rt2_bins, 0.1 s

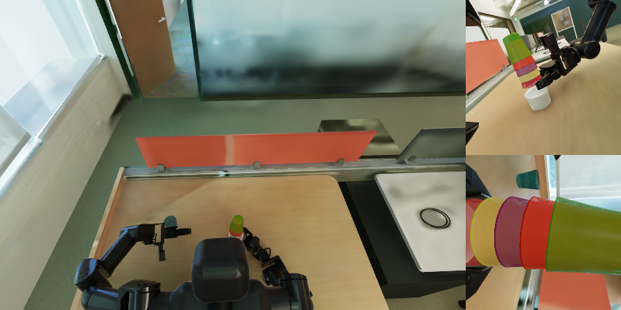R 429 -66 85, 70 71 -8, 71 -71 0, 76. L 394 172 207, 17 -92 -35, 31 38 -87, 107. Camera -94 -27 1415, 64 -3 -77, -4 -100 1

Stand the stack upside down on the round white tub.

0 128 128 126 128 128 128 105 128 128 128 128 128 128 1
